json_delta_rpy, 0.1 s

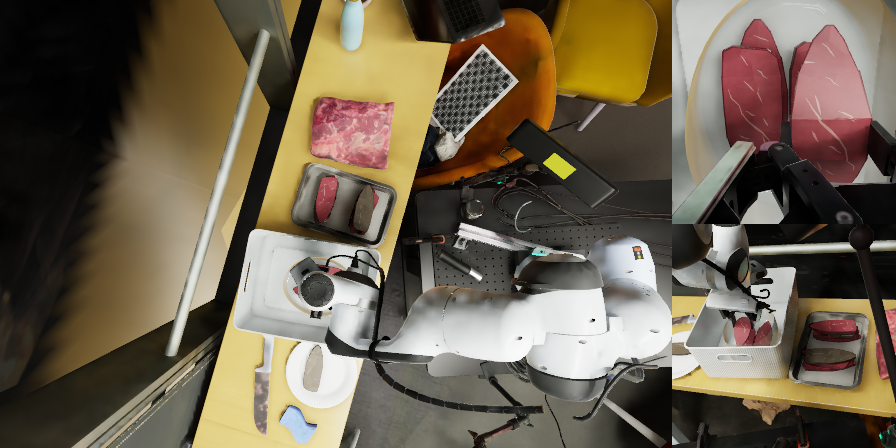R 659 28 100, 3 18 -98, 18 97 18, 56. Camera 603 -141 1175, 0 -3 -100, -100 2 0

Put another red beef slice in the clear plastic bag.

{"arm": {"position": {"x": 0.0, "y": 1.2, "z": -6.8}, "rotation": {"roll": 0.0, "pitch": 0.1, "yaw": -0.1}, "grip": 0.39}}
